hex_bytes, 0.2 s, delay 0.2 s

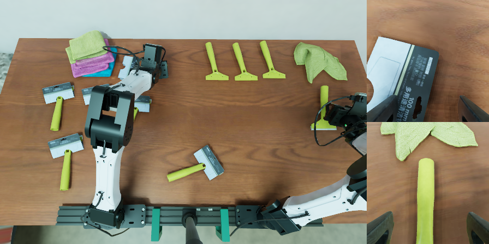R 597 715 322, 15 55 82, 98 1 -19, 66. L -100 768 523, 5 76 65, 99 -10 3, 52. Camera 794, 1 94 34, 100 -1 0

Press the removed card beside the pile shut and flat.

8098047F88008008004D27F48028028127F37FA73D
